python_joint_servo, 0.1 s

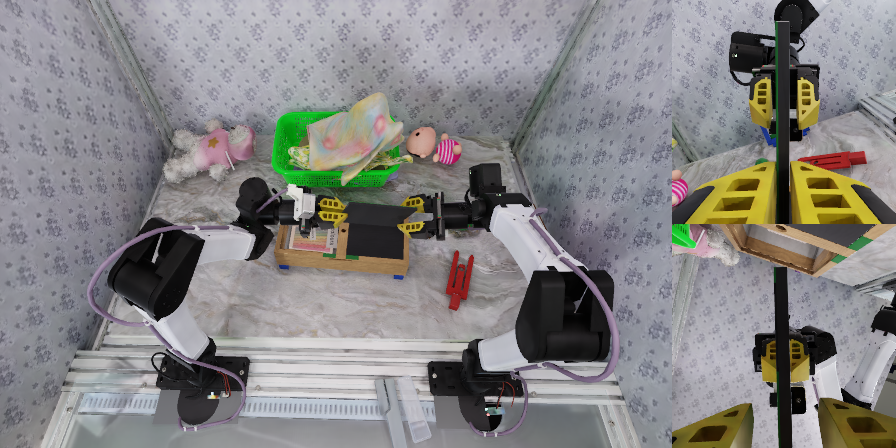R joints 1 83 58 -39 -73 98, 286 -134 219, 12 96 -27, -95 2 -32, 30. L joints -28 97 44 63 66 10, 281 -8 241, -4 -100 6, -94 2 -33, 6. Camera -171 -8 869, 56 2 -83, 3 -100 -1
right.servo_j([0.018, 1.443, 1.016, -0.684, -1.282, 1.703])
right.gripper.move(0.030)
left.servo_j([-0.491, 1.694, 0.768, 1.104, 1.153, 0.174])
left.gripper.move(0.006)

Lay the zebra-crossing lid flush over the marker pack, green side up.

right.servo_j([0.018, 1.442, 1.014, -0.684, -1.281, 1.702])
right.gripper.move(0.026)
left.gripper.move(0.000)
